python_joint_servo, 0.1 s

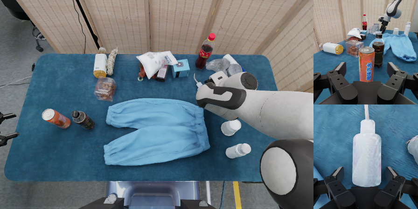R joints -18 31 13 -125 17 167 -97, 607 -285 24, 24 15 -96, 49 -87 -2, 80. L joints 51 36 14 -104 -57 74 106, 397 566 172, 43 -87 -24, -90 -44 0, 78. Camera 229 -20 847, 37 0 -93, 2 -100 0
right.servo_j([-0.306, 0.541, 0.234, -2.173, 0.294, 2.917, -1.692])
right.gripper.move(0.080)
left.servo_j([0.898, 0.636, 0.240, -1.808, -1.000, 1.286, 1.851])
left.gripper.move(0.078)

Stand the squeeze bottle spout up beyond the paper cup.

right.servo_j([-0.011, 0.588, -0.035, -1.942, 0.089, 2.576, -1.389])
